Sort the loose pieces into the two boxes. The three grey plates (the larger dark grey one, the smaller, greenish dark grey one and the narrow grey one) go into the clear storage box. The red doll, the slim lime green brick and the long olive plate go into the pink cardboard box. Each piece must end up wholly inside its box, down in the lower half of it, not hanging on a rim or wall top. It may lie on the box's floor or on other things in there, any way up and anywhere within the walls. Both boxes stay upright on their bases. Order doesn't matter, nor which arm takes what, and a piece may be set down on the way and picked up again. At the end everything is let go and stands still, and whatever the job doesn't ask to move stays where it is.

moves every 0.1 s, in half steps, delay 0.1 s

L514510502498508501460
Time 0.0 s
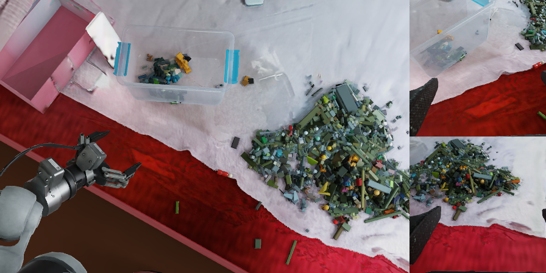C573 R600762247522557579597499474101e517726125 L456764325557559557571499430101e385718196

L528522505497514503460
L545534508494522505460
L556540508492526506476e440506601
L558540513494526507488e439502615
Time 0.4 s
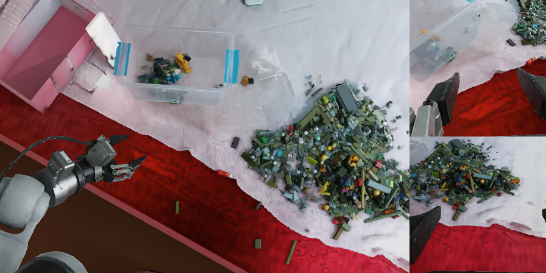C573 R600762247522557579597499474101e517726125 L464769326562562547561499421053e379720208

L557544510492526508495
L557544510492528506500
L558542512494528505500
L556544512494526507500e475494627
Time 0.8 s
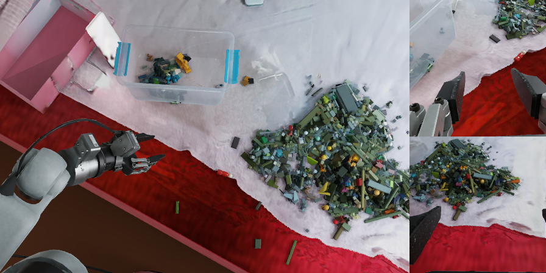C573 R600762247522557579597499474101e517726125 L475777328567567532545497411049e371721231

L557544510493526510500e481486633
L557544510494530511500
L559544509494530511500
L560540511497530512500
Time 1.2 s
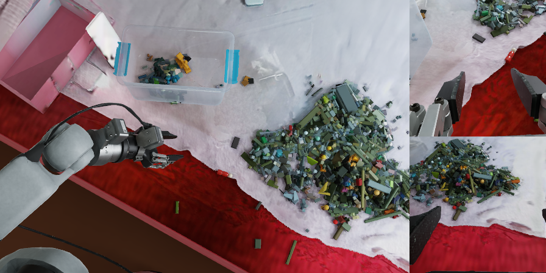C573 R600762247522557579597499474101e517726125 L487786329567573515527496404049e370720256

L562536507498530514500e534500625
L562528507497530519500e544500623
L559524504498530521500
L561516504502528519500
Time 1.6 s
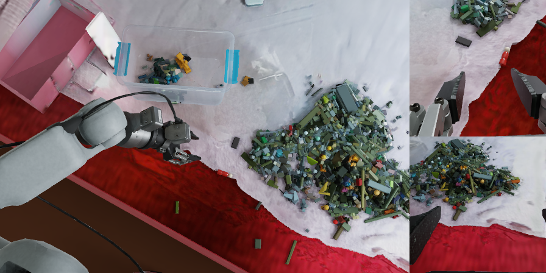C573 R600762247522557579597499474101e517726125 L498792330559581500506496400049e378720279

L564514500502528519500
L563512498504528520500
L553516505508530523500e569394651
L549522507509530525500e589404636
